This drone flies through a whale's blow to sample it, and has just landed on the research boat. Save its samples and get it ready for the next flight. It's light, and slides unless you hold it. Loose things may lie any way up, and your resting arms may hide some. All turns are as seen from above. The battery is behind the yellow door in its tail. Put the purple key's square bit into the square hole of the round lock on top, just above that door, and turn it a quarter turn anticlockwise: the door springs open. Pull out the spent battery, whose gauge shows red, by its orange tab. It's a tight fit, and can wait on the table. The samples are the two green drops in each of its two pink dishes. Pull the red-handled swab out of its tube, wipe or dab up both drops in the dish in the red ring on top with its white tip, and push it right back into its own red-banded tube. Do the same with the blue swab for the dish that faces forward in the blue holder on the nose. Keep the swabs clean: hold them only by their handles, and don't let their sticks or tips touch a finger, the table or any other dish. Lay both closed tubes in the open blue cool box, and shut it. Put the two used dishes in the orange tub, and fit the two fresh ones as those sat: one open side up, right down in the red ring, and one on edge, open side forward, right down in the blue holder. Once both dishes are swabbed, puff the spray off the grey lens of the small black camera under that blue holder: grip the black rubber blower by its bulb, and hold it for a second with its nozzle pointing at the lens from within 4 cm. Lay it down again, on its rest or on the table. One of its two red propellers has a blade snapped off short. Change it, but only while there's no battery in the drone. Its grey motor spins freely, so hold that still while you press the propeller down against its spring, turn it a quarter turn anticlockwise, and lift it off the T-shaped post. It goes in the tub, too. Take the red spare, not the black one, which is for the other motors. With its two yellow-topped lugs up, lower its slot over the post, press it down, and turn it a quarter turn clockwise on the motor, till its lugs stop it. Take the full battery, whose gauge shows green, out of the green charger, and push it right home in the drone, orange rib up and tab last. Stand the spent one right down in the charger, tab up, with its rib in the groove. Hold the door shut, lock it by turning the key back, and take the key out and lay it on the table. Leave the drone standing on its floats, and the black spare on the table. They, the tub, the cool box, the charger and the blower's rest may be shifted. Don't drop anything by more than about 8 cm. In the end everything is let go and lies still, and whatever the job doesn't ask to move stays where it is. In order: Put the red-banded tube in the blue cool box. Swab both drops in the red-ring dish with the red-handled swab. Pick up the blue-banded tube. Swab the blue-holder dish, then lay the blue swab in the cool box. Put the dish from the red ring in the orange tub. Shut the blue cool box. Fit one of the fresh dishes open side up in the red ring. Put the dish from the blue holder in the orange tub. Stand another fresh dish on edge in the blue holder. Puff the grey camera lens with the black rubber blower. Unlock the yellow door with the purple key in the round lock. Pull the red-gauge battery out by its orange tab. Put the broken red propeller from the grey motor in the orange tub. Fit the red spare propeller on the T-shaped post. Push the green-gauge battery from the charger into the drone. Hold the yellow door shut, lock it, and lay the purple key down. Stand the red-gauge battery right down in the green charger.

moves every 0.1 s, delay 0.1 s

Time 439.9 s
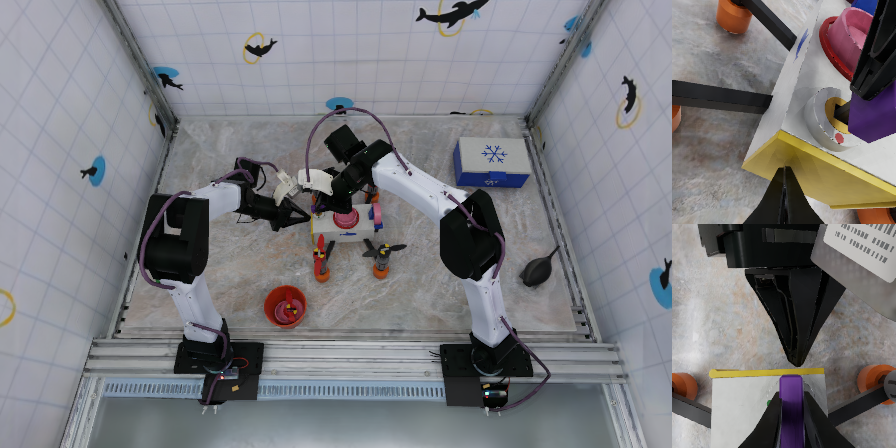C560 R490704377442582498498500600010 L483717378585553505531458415000

R499503501 L503497501
R499503501 L503497500
R499503501 L503497500
R499503502 L503497500
R499503502 L502497500
R499503502 L502497499
R499503501 L502497499
R499503501 L502497500
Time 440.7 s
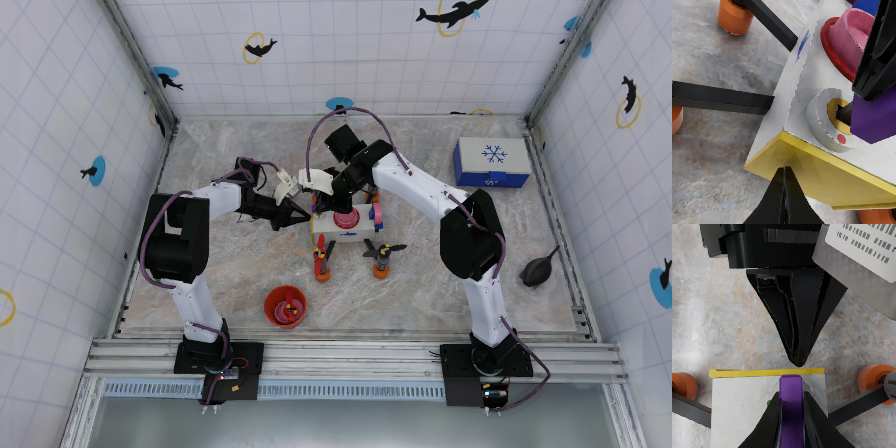C560 R490704377442582498498501600010 L483717378585553505531458414000

R498503502 L501497499
R499503502 L501497499
R498503502 L501498499
R498503502 L501498499
R498503502 L501498499
R499503502 L501498499
R498503502 L501498499
R498503502 L501498499
R498503502 L501498499
R498503502 L501498499
R498503502 L500498499
R497502505502504499490 L501498499
R496502507504507500490 L502498499
R496502507504511500490 L502498499
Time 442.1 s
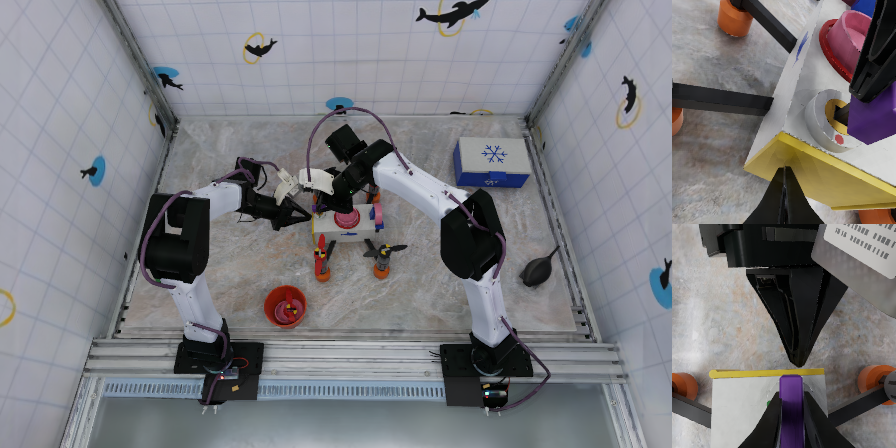C560 R490704377442582499499501600010 L484716378585552505530458414000

R495501507504515500490
R494501508504517499490
R494501508504519499490
R494501508503520500490
